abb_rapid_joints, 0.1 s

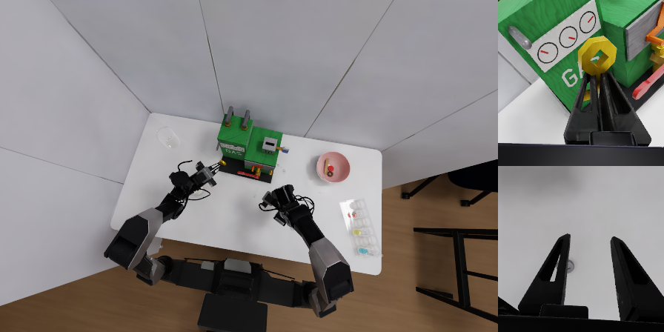R joints 32 116 -88 51 -4 -31, 316 -147 81, 16 4 -99, 88 -47 12, 34. L joints -17 111 -46 -52 -22 23, 444 131 173, 75 -63 -22, -66 -69 -29, 7. Camera 235 -16 952, 27 4 -96, 16 -99 0
T_ROB_R: MoveAbsJ [32.4,116.0,-88.0,51.2,-3.9,-30.6], vmax, fine, tool0;
T_ROB_R: g_MoveTo 34.1;
T_ROB_L: MoveAbsJ [-16.5,111.1,-46.5,-52.5,-22.1,22.6], vmax, fine, tool0;
T_ROB_L: g_MoveTo 6.9;

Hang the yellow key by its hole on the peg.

T_ROB_R: MoveAbsJ [30.5,116.5,-92.0,59.6,-3.0,-23.2], vmax, fine, tool0;
T_ROB_R: g_MoveTo 39.3;
T_ROB_L: MoveAbsJ [-17.9,113.0,-41.7,-64.9,-16.0,14.5], vmax, fine, tool0;
T_ROB_L: g_MoveTo 0.0;
